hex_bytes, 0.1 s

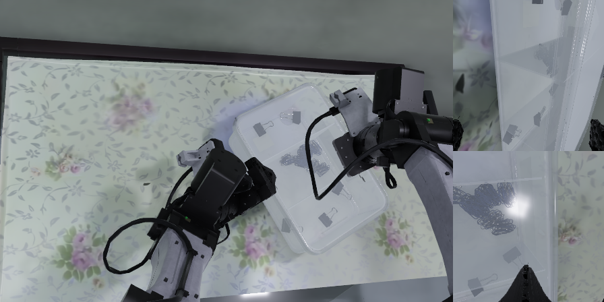R 457 743 296, 21 94 25, 85 -31 42, 0. L 283 798 228, 70 58 42, 48 -81 32, 94. Camera 872, 27 90 33, 96 -29 0

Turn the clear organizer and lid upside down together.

81D8178187FC8107DDFFF7F37F27F9800800800000
